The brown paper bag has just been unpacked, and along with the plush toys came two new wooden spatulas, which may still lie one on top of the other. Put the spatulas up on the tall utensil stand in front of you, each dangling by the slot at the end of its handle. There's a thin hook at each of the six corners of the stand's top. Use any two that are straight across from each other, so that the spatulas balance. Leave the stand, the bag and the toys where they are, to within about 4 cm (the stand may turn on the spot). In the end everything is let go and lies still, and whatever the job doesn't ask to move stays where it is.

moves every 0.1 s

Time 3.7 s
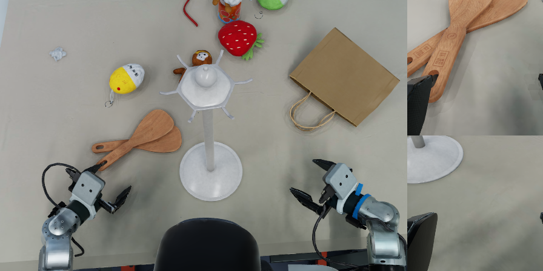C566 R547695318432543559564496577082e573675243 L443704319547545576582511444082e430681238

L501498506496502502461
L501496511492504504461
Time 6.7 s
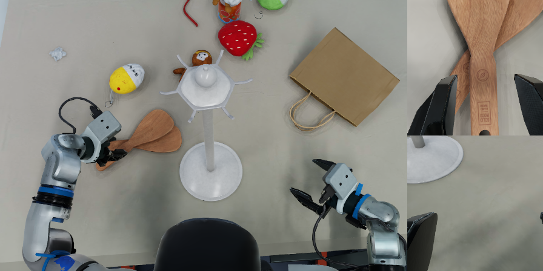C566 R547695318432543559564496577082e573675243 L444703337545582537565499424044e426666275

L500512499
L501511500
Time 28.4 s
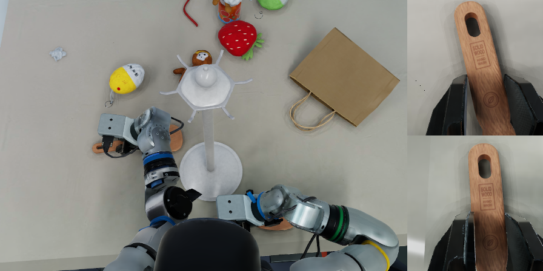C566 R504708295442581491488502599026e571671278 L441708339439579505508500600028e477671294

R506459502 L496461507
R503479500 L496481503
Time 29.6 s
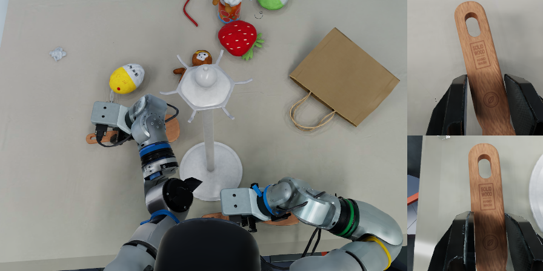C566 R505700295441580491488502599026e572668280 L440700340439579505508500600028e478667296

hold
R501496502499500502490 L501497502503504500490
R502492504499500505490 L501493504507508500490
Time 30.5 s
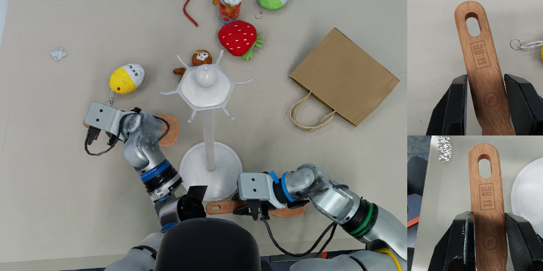C566 R508692299426567488487504599026e577665274 L440692345443570543535474590028e483673290

R504480509499499512490 L502479510516517503490
R504480509499499512490 L505480511517518502490
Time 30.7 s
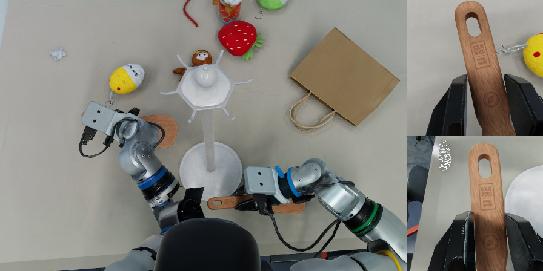C566 R508688301422561487487504599026e577665273 L440689346446564554544467583028e482675288

R504480508499500513490 L505480509517517502490
R505480509499500512490 L505479508517517502490
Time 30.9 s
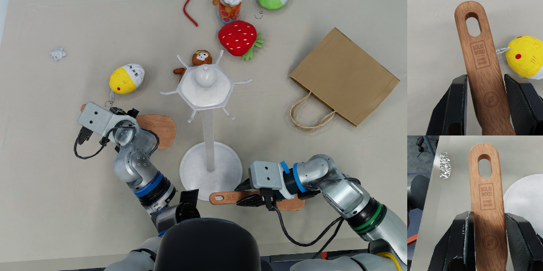C566 R509685302418555487487504599026e577665272 L440686347451558565552460575028e481678287

R505480508499499512490 L506479507517518502490
R505479509499499513490 L506479506517518502490
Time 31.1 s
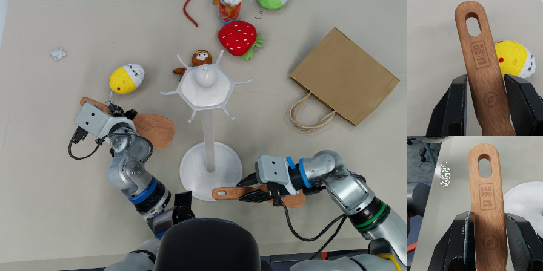C566 R510682304414550486486504599026e577666272 L440682349457550575560454566028e479680286

R504479508499499513490 L507479504517518502490
R505480508498500513490 L508479504517518502490
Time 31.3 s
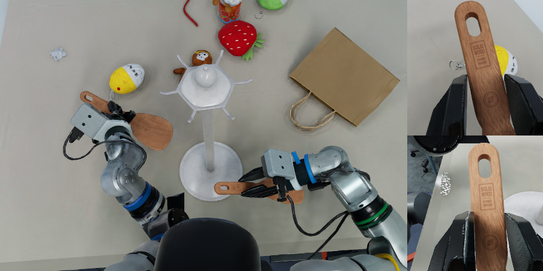C566 R511679305411543485486504599026e577666272 L440679349464542583566449555028e476682285

R505480508498499512490 L508479502517518502490
R505479508499499513490 L508479501517518502490
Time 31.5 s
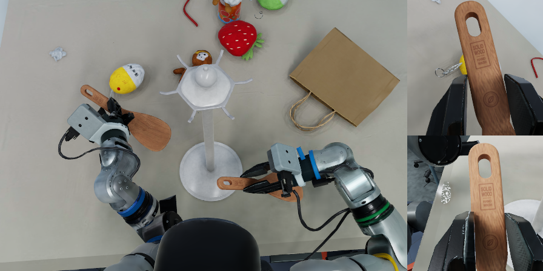C566 R512676307408537484485505599026e577667272 L441675350472533590572445542028e473684284

R505479508499499513490 L508479499517518501490
R505479508499499513490e500497504 L507480497516517501490
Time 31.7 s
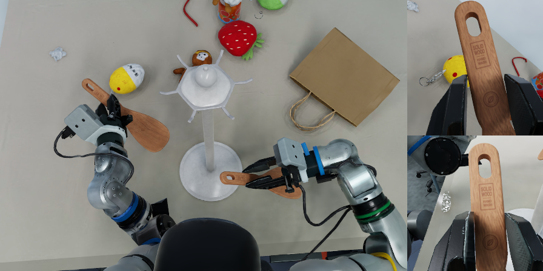C566 R513673308406530484485505599026e576667273 L442672350481523595577443529028e469686282

R505479509499499512490e500495505 L507480495516517501490
R505480508498499512490 L507480494516517501490
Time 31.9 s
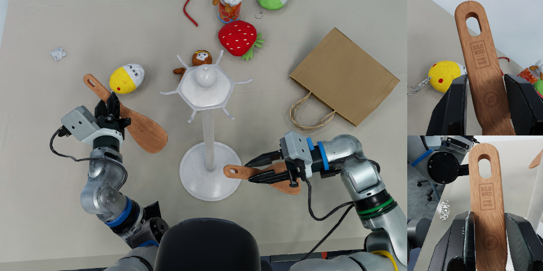C566 R514669310404524484484505599026e576667273 L444668350491514599580442516028e466687281

R505480507498499513490 L506479493517517501490e474510486
R505479507498499513490 L506478492517516501490e474508485
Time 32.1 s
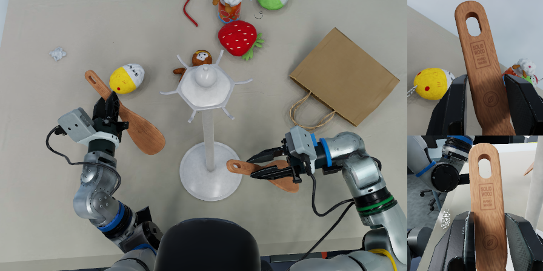C566 R515666311403516483484506598026e576667274 L445665349500505600582443502028e462688279

R506478508499499513490 L507478490517516500490
R506478508499499513490 L510477489517517500490
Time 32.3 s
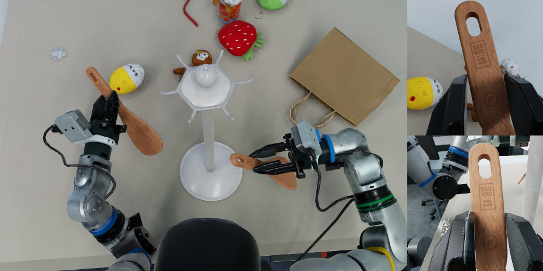C566 R516663313402509482483506598026e575668275 L447661348511495599582444488028e458689276

R506479508499499513490 L507478488517517500490
R505478508499499513490e499495507 L505479488517516501490
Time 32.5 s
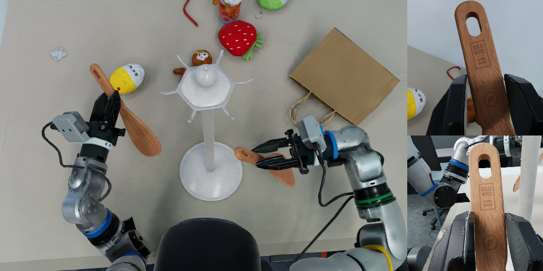C566 R517660315402502482482505598026e574668277 L449657347522485597581447474028e455690275

R505478508499499513490e500494507 L505480487517516500490
R505479507498499512490 L506479486516515500490
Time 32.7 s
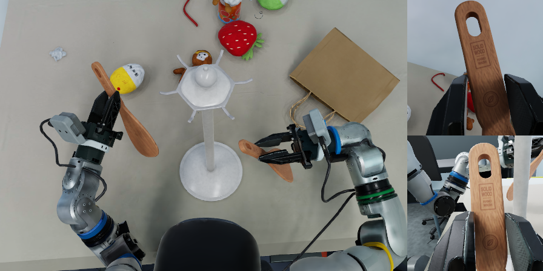C566 R518656316402495482482505598026e574667278 L450653345531476592578451461028e452690273

R505479507498499513490 L508480484516515501490
R505478507499499513490 L508480483516515501490
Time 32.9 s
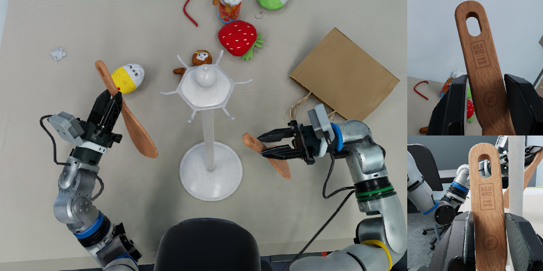C566 R519653318402488482482505598026e573667279 L453649343540468586574456449028e451689273

R505478508499499513490 L508481483516515501490
R505477508499499512490 L508481483516515501490
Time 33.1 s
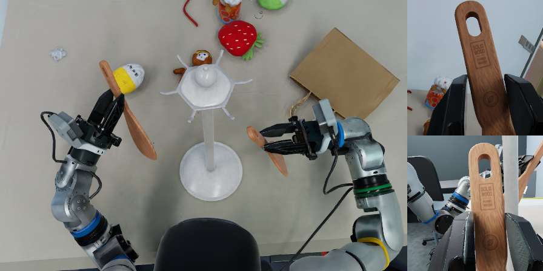C566 R519650319403481483481505598026e572667280 L455646340549461578569463438028e449689273

R504477508498499512490 L508482483516515501490
R504477508498499513490 L509482482517515501490
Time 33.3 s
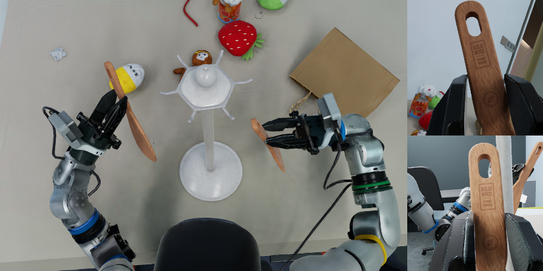C566 R520647321405475483481505598026e571667282 L458643338557455569563470428028e448688273

R504476507499499513490 L510481481517515501490
R504476507499499513490 L510482481517515501490
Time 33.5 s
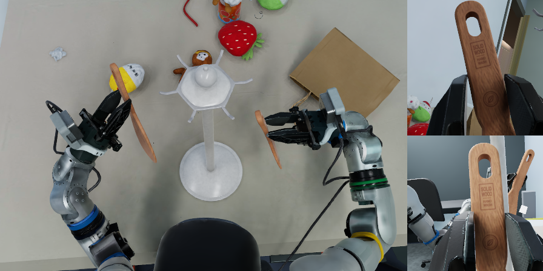C566 R521643323407467483481505598026e570667283 L461639335564449558555479420028e448687274

R503475507499498512490 L511482480516515501490
R502475508499498513490 L511483480516515501490
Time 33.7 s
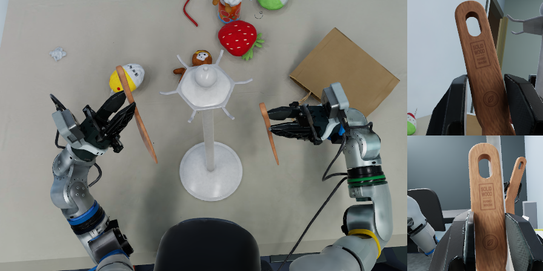C566 R521640324410461483479505598026e569667285 L464636332570445546547487413028e447686276

R501474509499499513490 L512483479516515501490
R500474508498499513490 L512484479516515501490
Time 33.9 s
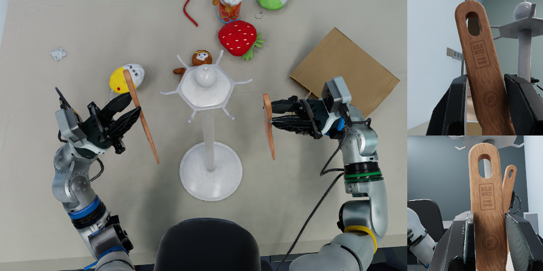C566 R521636326413454483479504598026e567667287 L468632329575442533538497408028e448685278

R498473508499499512490 L512485479516515501490
R497472508499499512490 L512485479516515500490
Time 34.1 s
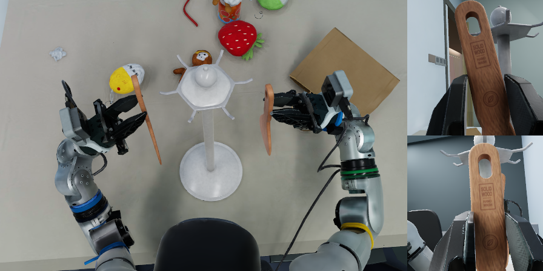C566 R521632328416448484479504598026e566667288 L471629325578441519529507404028e448683281

R496474507499499511490 L510486482514513500490
R496477506499498509490 L508488484511511500490
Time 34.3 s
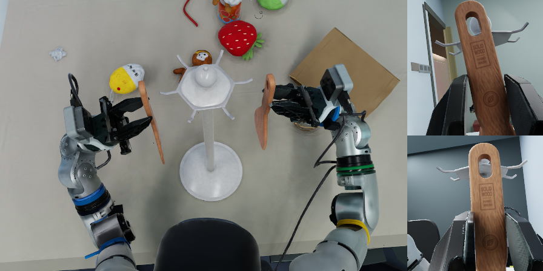C566 R520628329419443485479504598026e564667290 L474627322580441507520515403028e449682283

R497484503500498506490 L503494491506506499490
R499491500500499503490 L498498496503502499490
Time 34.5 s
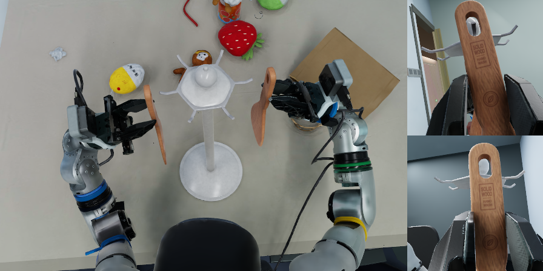C566 R520626330421440485478504598026e563667291 L476626321581441502516519403028e449681284

R499495498 L495500499
R499496497 L494499500
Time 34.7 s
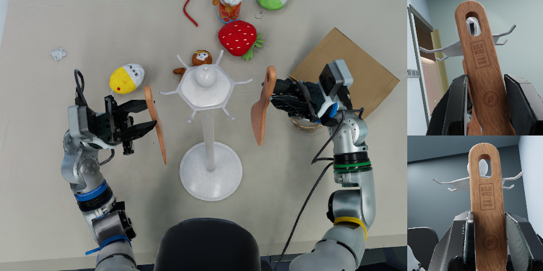C566 R520626330421440485479504598026e563667291 L476626321581441501516520403028e449681284

R499496497 L494499500
R499497498 L494499501
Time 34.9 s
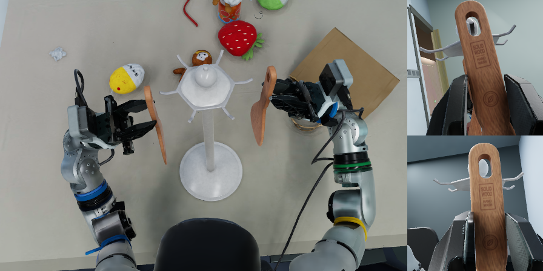C566 R520625330421440485478504598026e563667291 L476626321581441501516520403028e449681284

R499497498 L495500500
R499497499 L496500500
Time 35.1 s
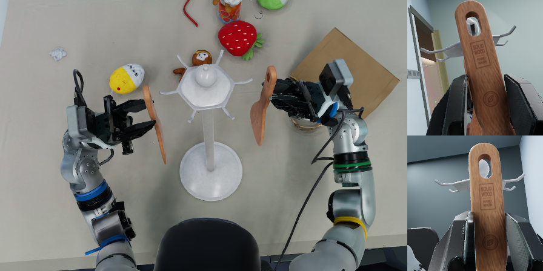C566 R520625330422440485478504597026e563667291 L476626321580441501516519403028e449681284

L497500500
hold
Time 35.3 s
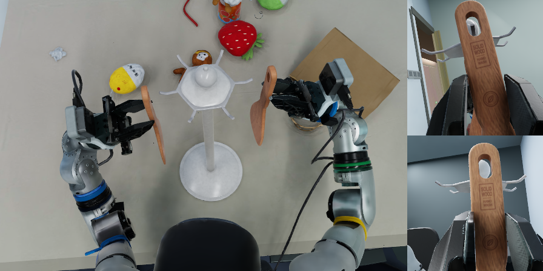C566 R520625330422440484478503597026e563667291 L475626321580440501516520403028e449681284

hold
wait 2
R497499498 L502499500
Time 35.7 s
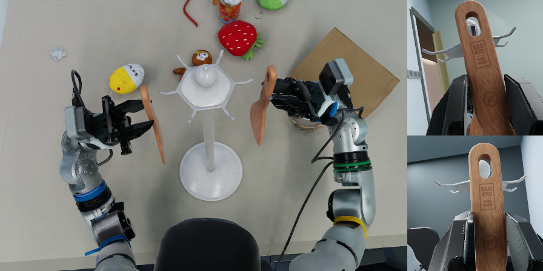C566 R520625330422440484478503597026e563667291 L475626321580440502517520403028e449681284

R495498496500501500490 L503499500
R494497494 L504498499
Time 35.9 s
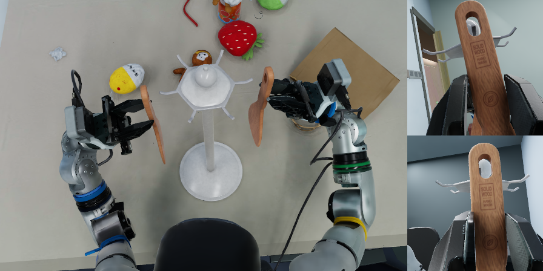C566 R519624329421440484478503597026e563667291 L475625321580440502517520403028e449681284

R495497494501502500490 L506498499499500500490
R495496495 L507498499
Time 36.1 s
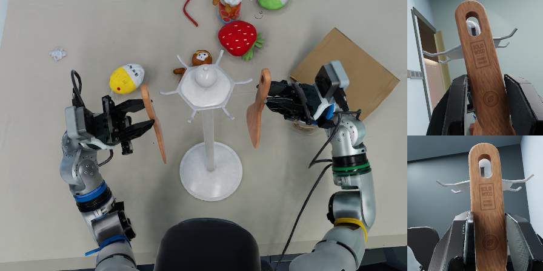C566 R517624328421441484478503598026e563667290 L475625321580440503518519404028e449681284

R495496495 L507499499
R498497497 L505499499
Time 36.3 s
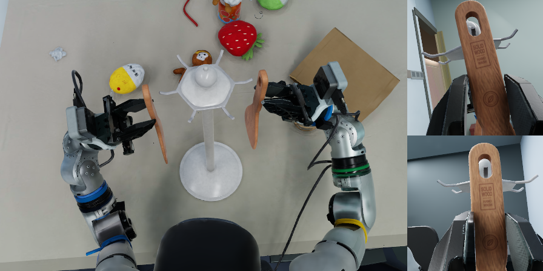C566 R516623327421441484479503598026e563668290 L476625320580440503518519404028e449681284

L504500499
L503500499
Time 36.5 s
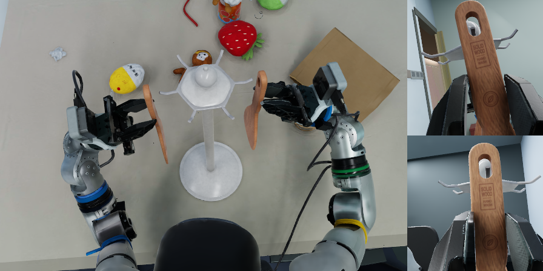C566 R516623327421441484479502598026e563668290 L476625320580440503518519404028e450681284

L503500500
L503500500
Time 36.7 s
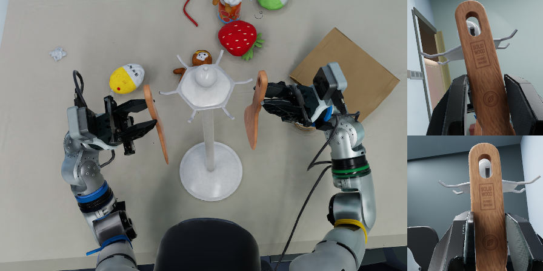C566 R516623327421441485479503598026e563668290 L476625320580440503518519403028e450681284

hold
hold
